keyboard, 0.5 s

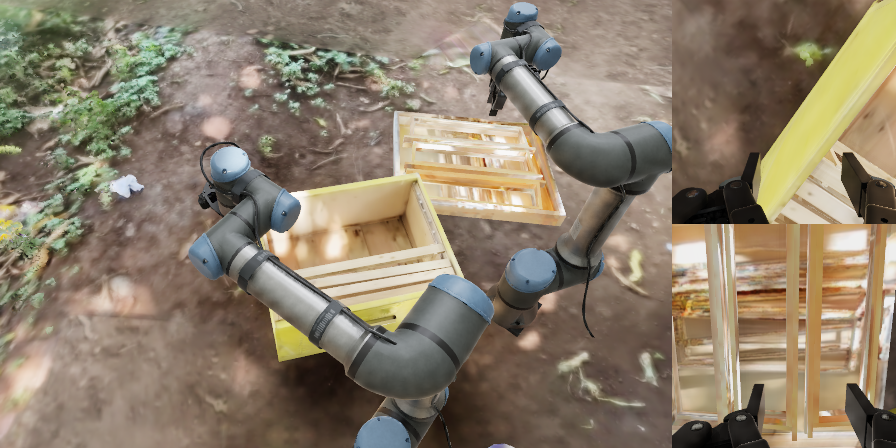R 482 1015 1243, -2 100 -1, -9 -2 -100, 56. L -218 1000 698, -5 100 5, 67 0 74, 57. Camera 1349, 0 79 61, 100 0 0

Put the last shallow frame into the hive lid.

esc
